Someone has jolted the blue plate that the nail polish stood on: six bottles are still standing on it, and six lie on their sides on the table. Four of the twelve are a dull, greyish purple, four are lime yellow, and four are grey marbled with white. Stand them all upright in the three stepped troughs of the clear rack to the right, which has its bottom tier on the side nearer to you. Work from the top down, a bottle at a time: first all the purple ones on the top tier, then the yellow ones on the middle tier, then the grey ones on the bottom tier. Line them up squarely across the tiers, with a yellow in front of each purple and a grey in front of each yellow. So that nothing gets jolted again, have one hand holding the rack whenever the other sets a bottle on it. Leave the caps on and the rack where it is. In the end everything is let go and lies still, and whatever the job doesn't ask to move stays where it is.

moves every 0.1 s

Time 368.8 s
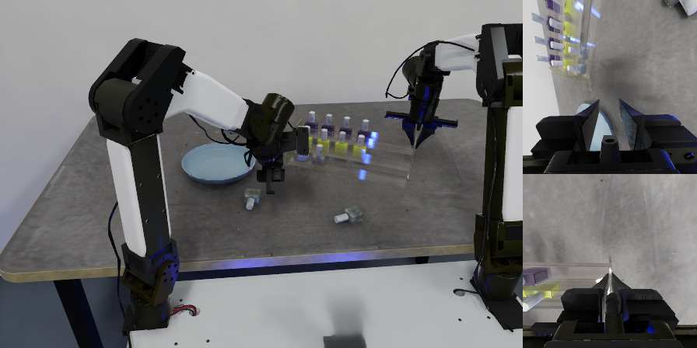C532 R604629481508598516592499462004 L510629453518578560492562422033

L484504482500517514500
L485504482500517514500
L487504484500517514500
L488503486500517514500
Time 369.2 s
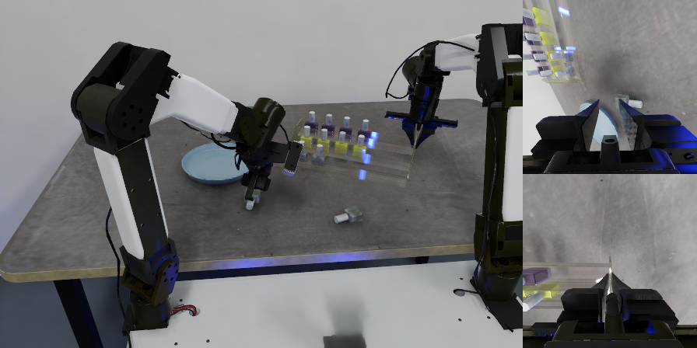C532 R604629481508598516592499462004 L504630447516581556465558426033

L491502489500518514500
L493502491499518513500
L494502492499518513500
L495502492499518513500
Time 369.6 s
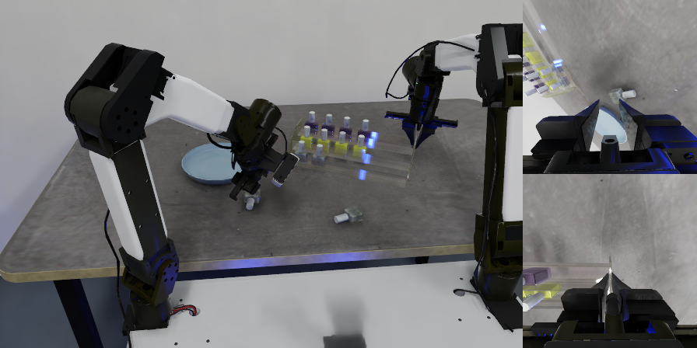C532 R604629481508598516592499462004 L501631444513584553440550437033

L496501493499518513500
L496500493499518512500
L496500494499518512500
L496500494499519512500
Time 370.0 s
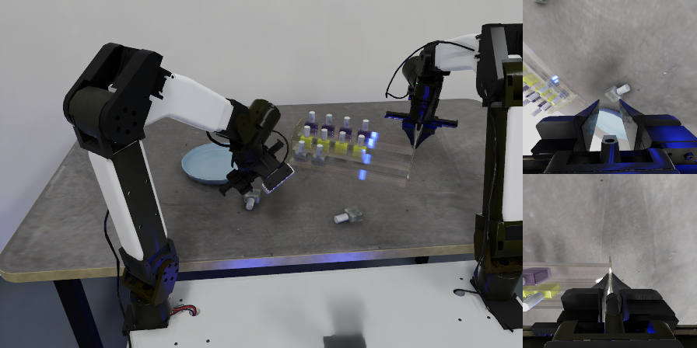C532 R604629481508598516592499462004 L499632443511586549421538452033

L496500493498519512500
L496501493498519512500
L496501493498519512500
L495501493498519511500
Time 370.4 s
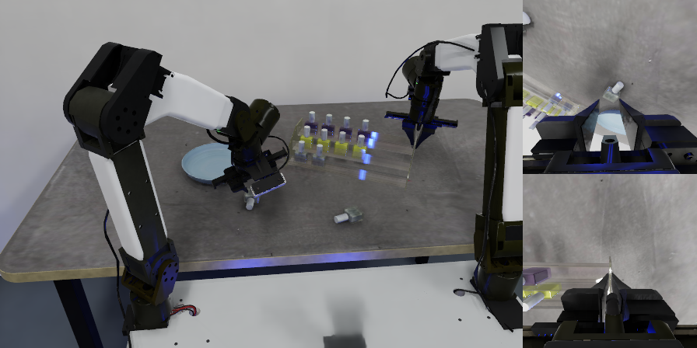C532 R604629481508598516592499462004 L497632441509589546407524472033

L495500493498519511500
L495500493497519511500
L496501493497519511500
L495501492497520511500
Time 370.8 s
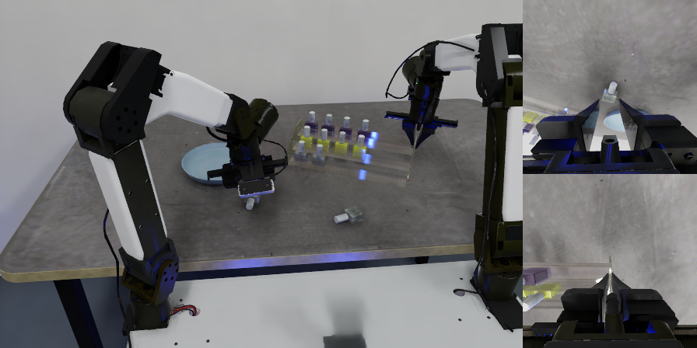C532 R604629481508598516592499462004 L495632440507591542401510494033

L495501492497520511500
L495501492497520511500
L496500494498513507500
L497500496498506503500
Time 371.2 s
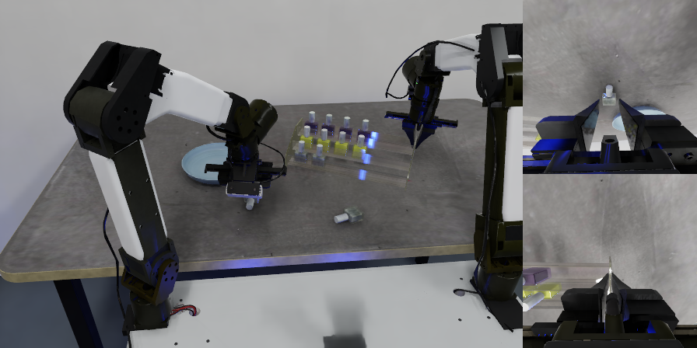C532 R604629481508598516592499462004 L494633438505592539401499514033

L499499497
L499499497
L499499497
L499500497
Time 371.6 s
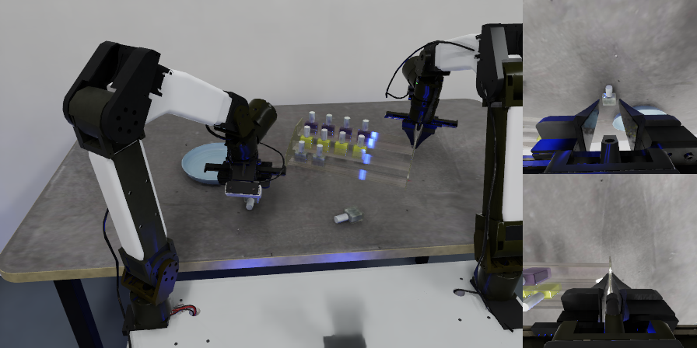C532 R604629481508598516592499462004 L494632438505592538401499515033

L500500498
hold
hold
hold
L501508504
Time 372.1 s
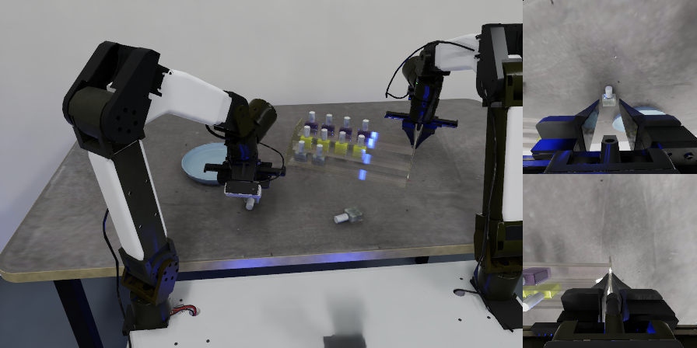C532 R604629481508598516592499462004 L493633438505593537401499515033

L502517507
L501523509
L501523510
L502518510
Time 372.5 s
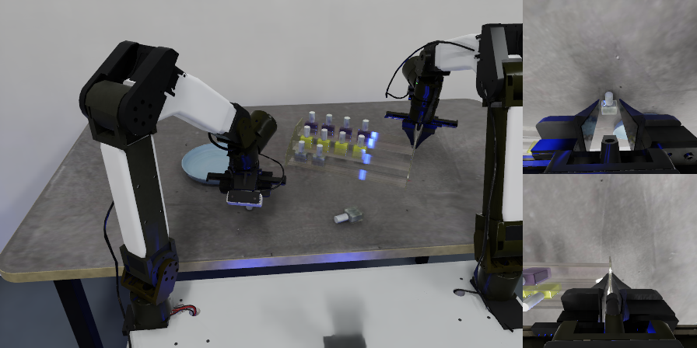C532 R604629481508598516592499462004 L494640440505593537401499515033

L502515508
L501511505
L500509504
L500507503
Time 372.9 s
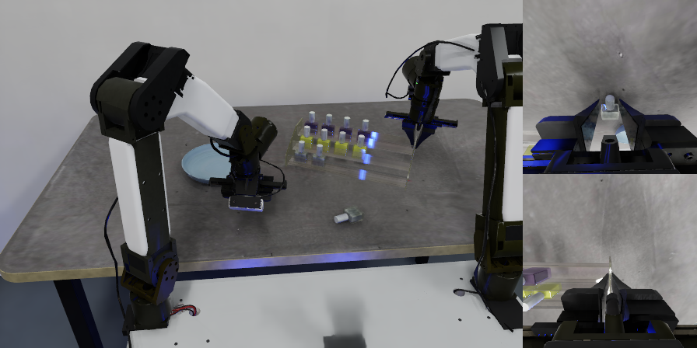C532 R604629481508598516592499462004 L494644443505593537401499515033

L499506502
L499504500500500500474
L499503500500500500474
L499502500500500500486
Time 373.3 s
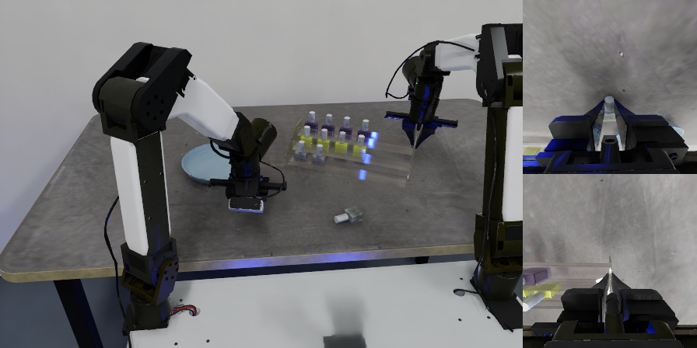C532 R604629481508598516592499462004 L494645443505593537401500515015

L499502500500500500493
L499502500500500500493
L499502499500500500493
L502489501501496499490
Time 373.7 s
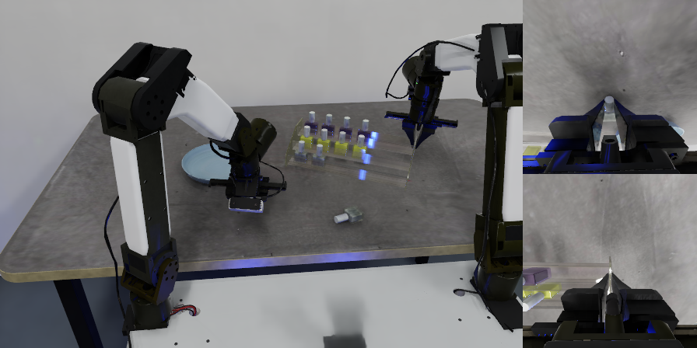C532 R604629481508598516592499462004 L495645443505592538401500514015

L504476502501493497490
L509466507503488493490
L511465509504484491490
L507479505502488494490
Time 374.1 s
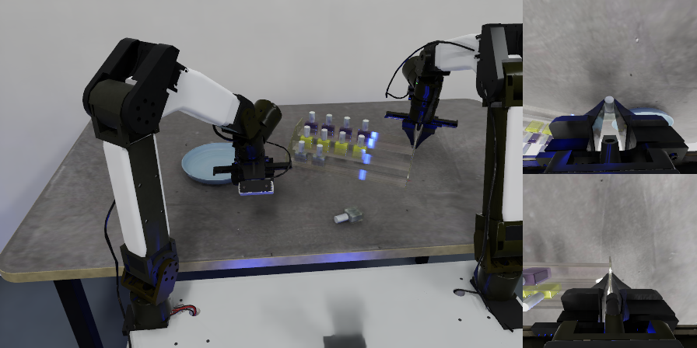C532 R604629481508598516592499462004 L498634445508591541400508502015

L501492502501494498490
L499498500
L499498502
L500498502
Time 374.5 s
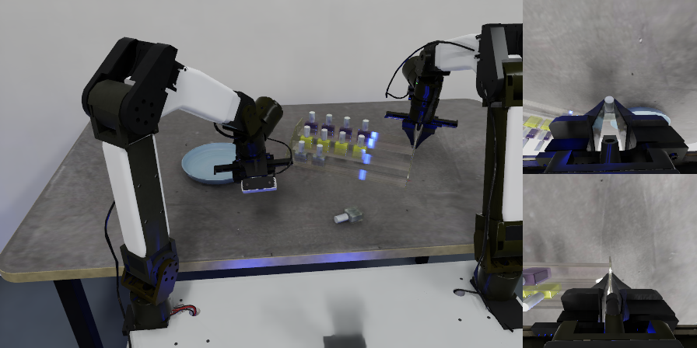C532 R604629481508598516592499462004 L498634445508591541400509499015

L500498502
L500498502
L501498501
hold
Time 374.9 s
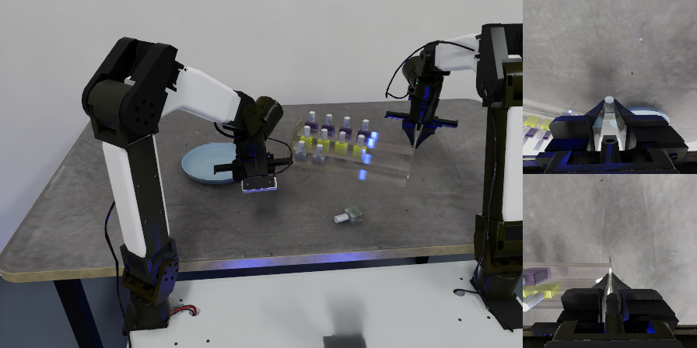C532 R604629481508598516592499462004 L498633445507591542400509498015

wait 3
L501495501501498498490
L502491502501496497490
L506485504502492495490
L508483505502489493490
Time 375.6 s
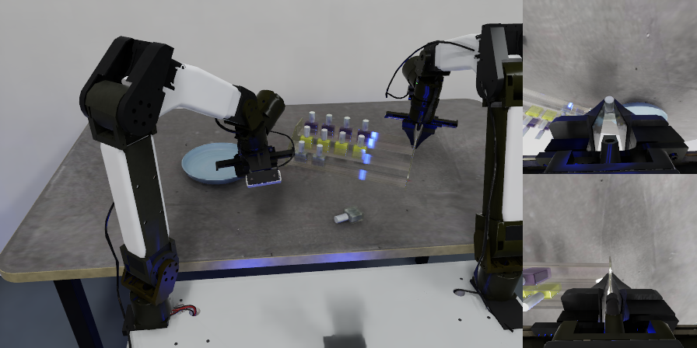C532 R604629481508598516592499462004 L500629447509589545401514492015

L510480506502486490490
L511478508502483488490
L513480509502482487490
L514484509502482487490
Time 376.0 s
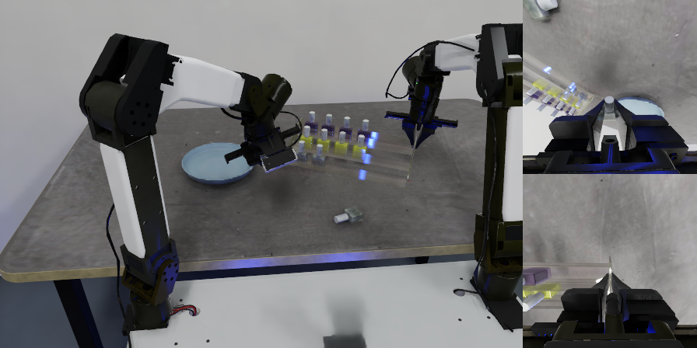C532 R604629481508598516592499462004 L504621450512586550407527475015

L514489509502482487490
L514490509502483486490
L514490510502483485490
L515490511502483485490
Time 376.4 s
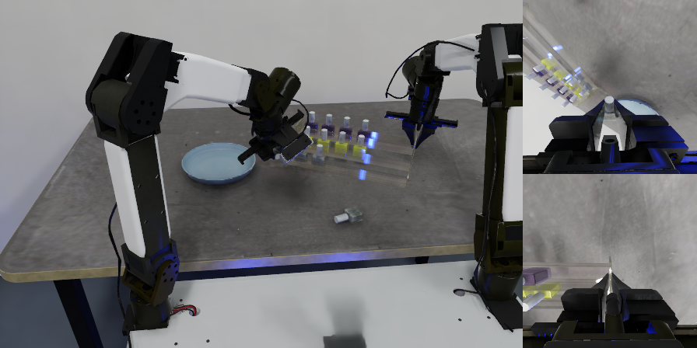C532 R604629481508598516592499462004 L510617453514582555422544455015

L515491512502483484490
L515492512503483484490
L516491512503483483490
L517491512502484483490
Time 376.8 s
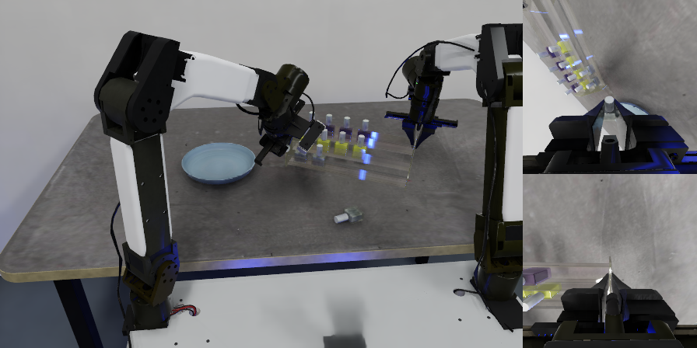C532 R604629481508598516592499462004 L516615457517578561442558442015

L517491512502484482490
L516492512502484482490
L516493512501484482490
L517493513501485482490
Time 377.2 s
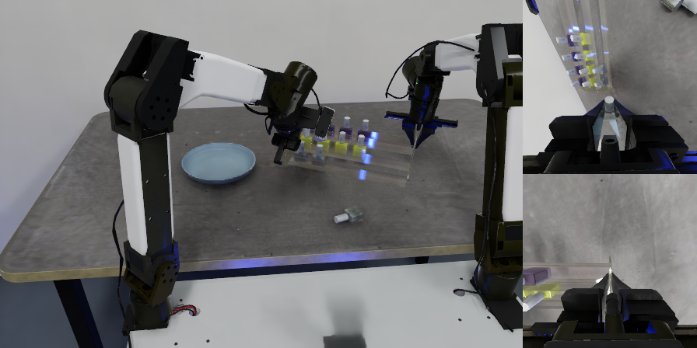C532 R604629481508598516592499462004 L522613461520573565467568434015

L517493513502485481490
L517493513502486481490
L518493513501486480490
L518493513501486480490
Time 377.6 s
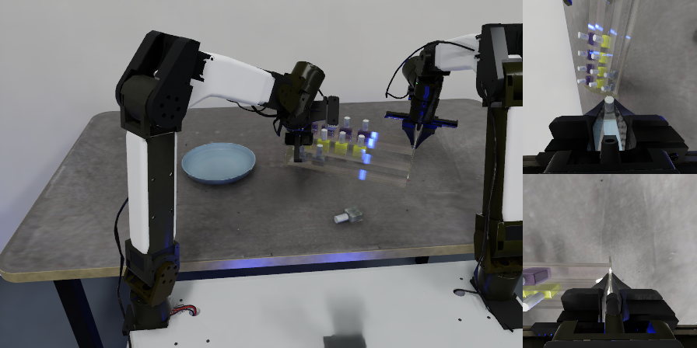C532 R604629481508598516592499462004 L528611465523568570495572431015

L518494513501486480490
L517494514501486480490
L517494514500487480490
L517495513500487479490
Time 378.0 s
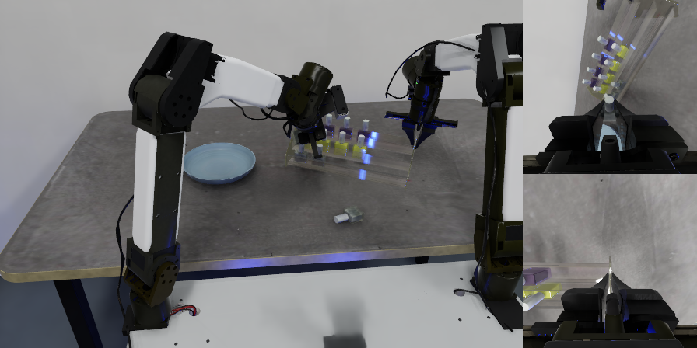C532 R604629481508598516592499462004 L534610470526563574523570432015

L517496513500488479490
L518496513500488479490
L518496513500488479490
L518497513500488479490
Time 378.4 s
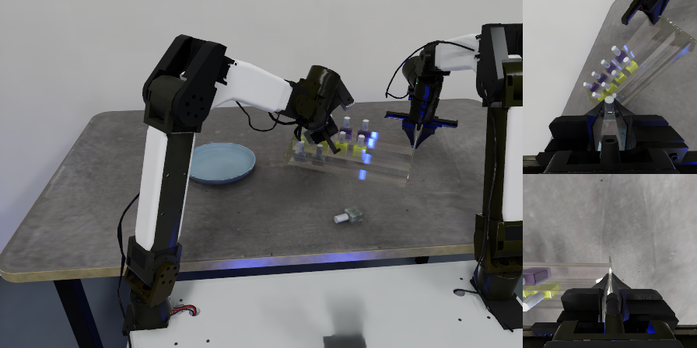C532 R604629481508598516592499462004 L541610474529557577548561437015

L517499513500489478490
L516499513500489478490
L516500512500489478490
L516501512500489478490
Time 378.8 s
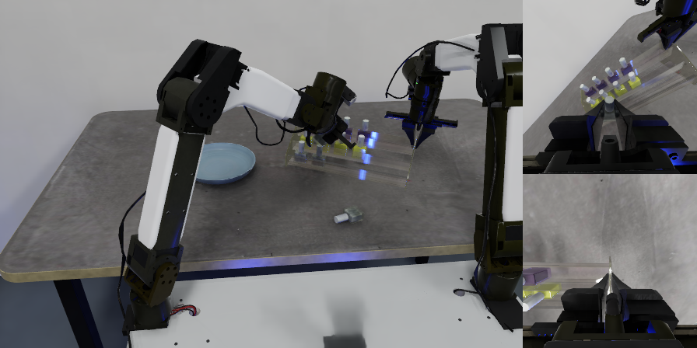C532 R604629481508598516592499462004 L546611478531552580568547443015

L515503512499490478490
L514504511499490478490
L512507510499491477490
L511508509499491477490
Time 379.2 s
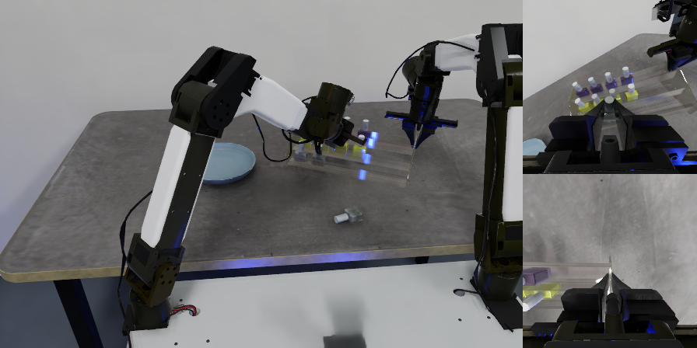C532 R604629481508598516592499462004 L551614482534544583585523453015

L508512507499492480490
L506515505499493483490
L504519503500496488490
L502519502500497492490
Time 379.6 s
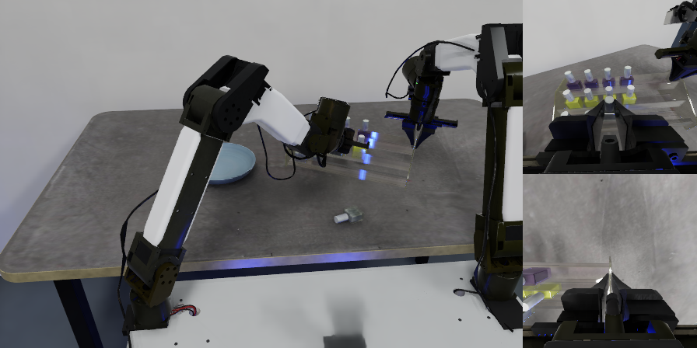C532 R604629481508598516592499462004 L553621483535540585591507459015

L502517502501498494490
L501513502501499496490
L501511502501499497490
L501509502501499497490
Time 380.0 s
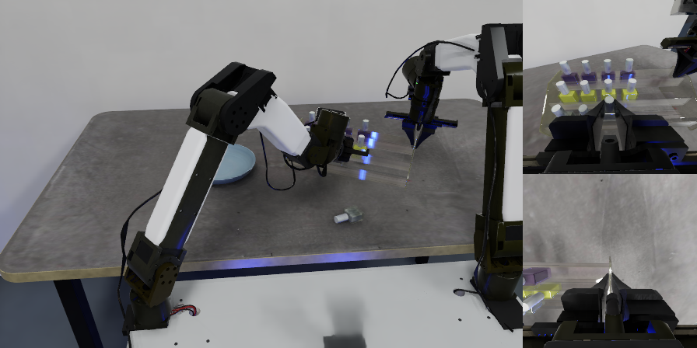C532 R604629481508598516592499462004 L553626483535539585592503461015

L500509501
L499507501
L500506501
L500507501
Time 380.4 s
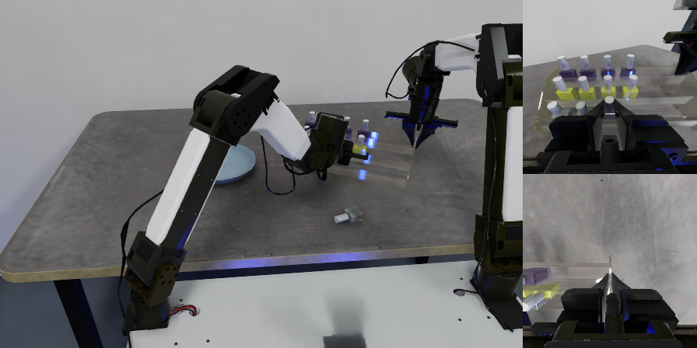C532 R604629481508598516592499462004 L554629483535538585592502461015

L499508501
L499506501
L499503501
hold
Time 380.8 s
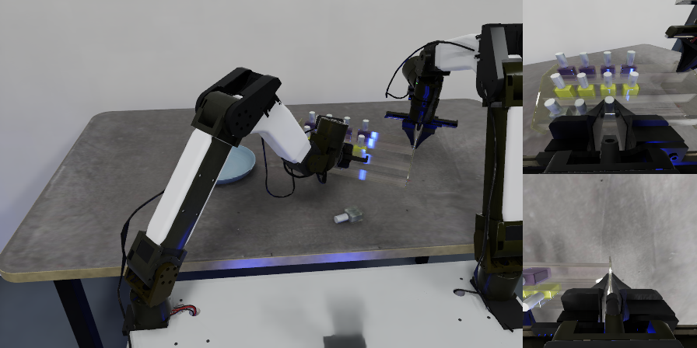C532 R604629481508598516592499462004 L554630483535538585592502461015

hold
hold
hold
hold
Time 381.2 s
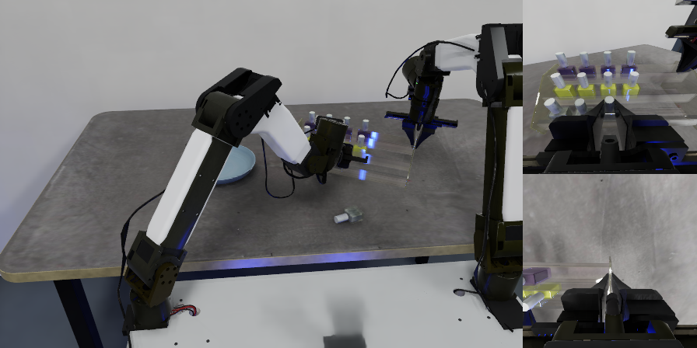C532 R604629481508598516592499462004 L553630484535538586592502461015

hold
hold
hold
hold
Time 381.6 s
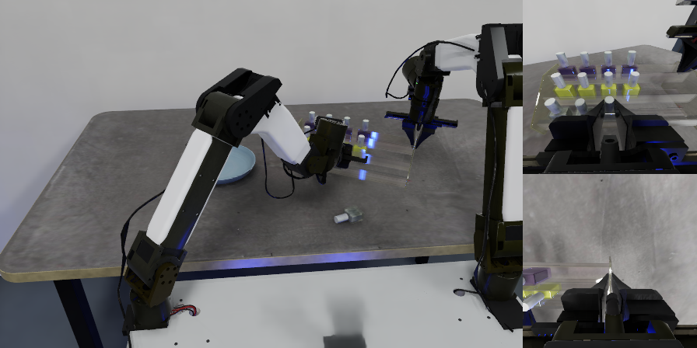C532 R604629481508598516592499462004 L553630484535537586592502461015

L500500500500500500520
L500500500500500500520
L500500500500500500514
hold
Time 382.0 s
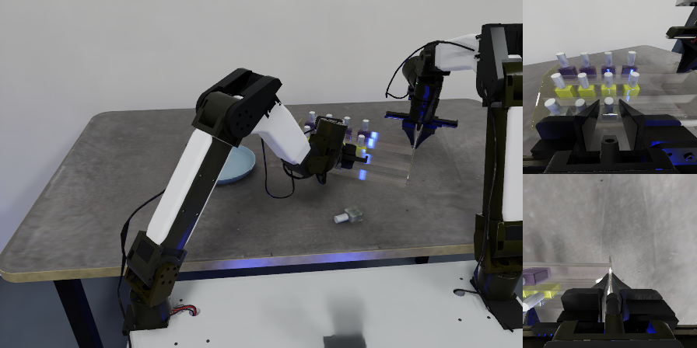C532 R604629481508598516592499462004 L553630484535537586592502461033

hold
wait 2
L497489492498500498500
L494478484497499497500
L495478479493498491500
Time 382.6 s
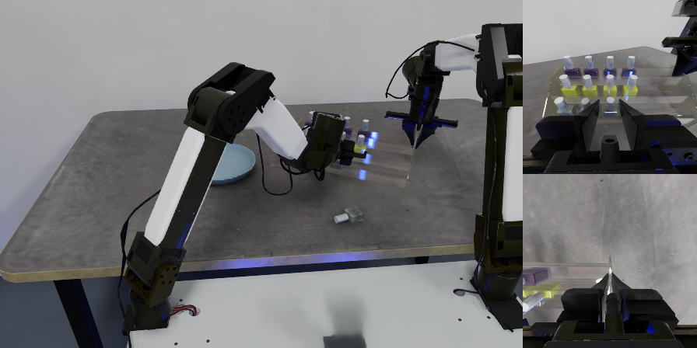C532 R604629481508598516592499462004 L552625480536538585593498462033

L497488477488497486500
L496500476484496485500
L498502475484495484500
L499501475485495484500
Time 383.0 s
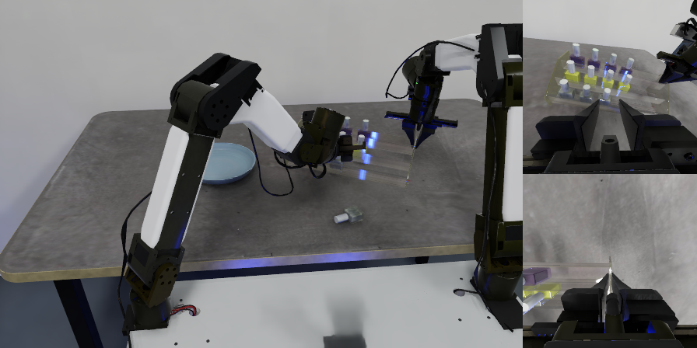C532 R604629481508598516592499462004 L550623473538545581593478470033

L499502475484495484500
L498502476484494485500
L498503475484493485500
L498504475484493486500
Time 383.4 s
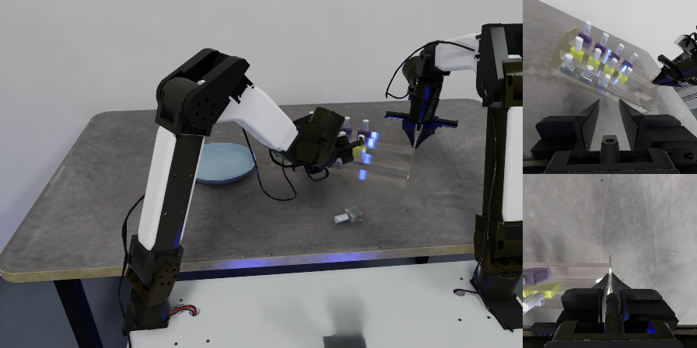C532 R604629481508598516592499462004 L548624465540552575588455484033

L498503475484492486500
L498503476484492486500
L498504475483492487500
L497505476483491488500
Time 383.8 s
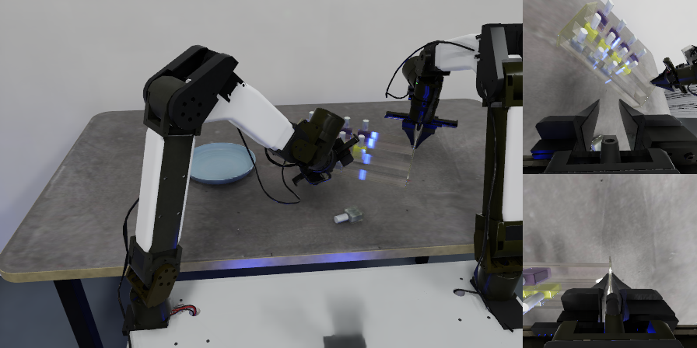C532 R604629481508598516592499462004 L547625455542560568578438507033

L497505475483490488500
L496505475484490488500
L496504475484490489500
L497504477484489489500
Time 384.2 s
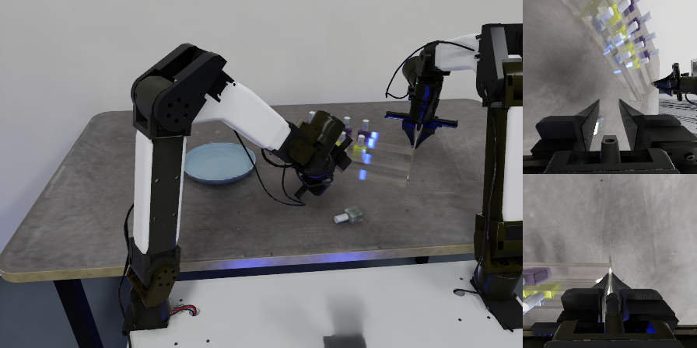C532 R604629481508598516592499462004 L545627448543566562568431527033

L497504477483489489500
L497504481483488490500
L498503484483488491500
L498503487484488491500
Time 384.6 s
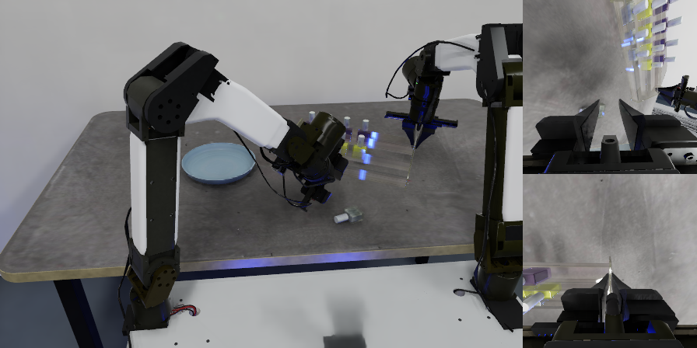C532 R604629481508598516592499462004 L543629441542573553551432553033

L499500489484487491500
L500500491484487492500
L500500492484487492500
L498501492484486493500
